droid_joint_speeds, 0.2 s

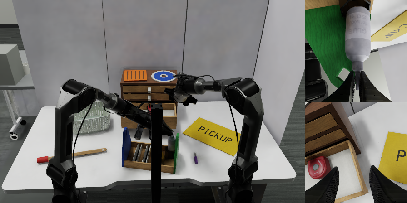R joints 39 96 -66 -50 40 95, 393 -133 210, 71 -6 -70, -32 -92 -25, 40. L joints -40 105 -58 -87 43 -38, 234 -75 150, -5 -84 -53, 96 -19 21, 5. Camera -657 28 870, 84 -3 -54, -4 -100 0

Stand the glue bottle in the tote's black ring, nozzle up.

[0.00, 0.00, 0.00, 0.00, 0.00, 0.00, 0.60, -0.03, -0.03, 0.08, -0.07, -0.02, 0.07, 1.00]
